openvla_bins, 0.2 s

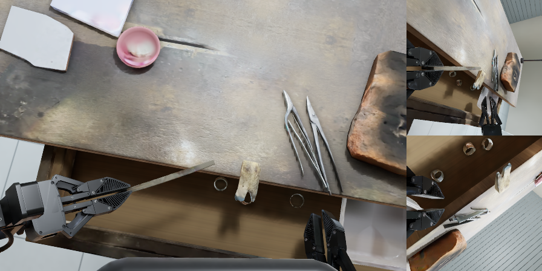R 222 157 827, 3 -86 51, 65 -37 -66, 20. L -140 97 757, 79 -14 60, 31 93 -20, 6. Camera 821, 0 -20 -98

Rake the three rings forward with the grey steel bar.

127 128 129 124 119 139 48 134 118 129 128 125 120 0
